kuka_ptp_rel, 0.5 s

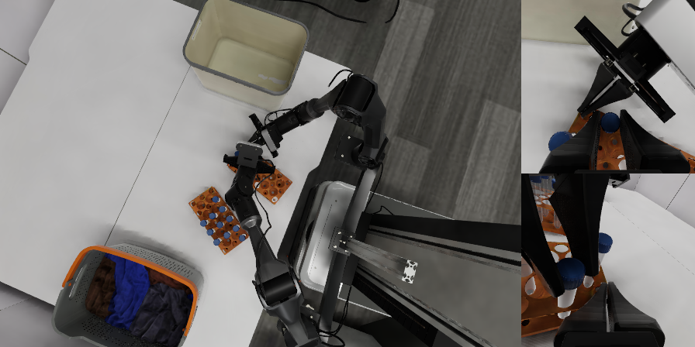R joints -3 115 -37 -58 -57 -4, 384 -178 71, 62 67 -40, 78 -55 28, 0. L joints -45 131 -103 -42 39 63, 351 -157 107, 11 -67 -74, -99 -16 -1, 20. Camera 270 8 1033, 3 -12 -99, -92 -39 1

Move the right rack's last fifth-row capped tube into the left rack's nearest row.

R: PTP_REL {A1 0.23, A2 -0.13, A3 0.01, A4 0.27, A5 0.13, A6 0.07}
L: PTP_REL {A1 0.52, A2 -4.26, A3 -15.21, A4 10.10, A5 16.20, A6 -14.69}
L: GRIP(12.1)
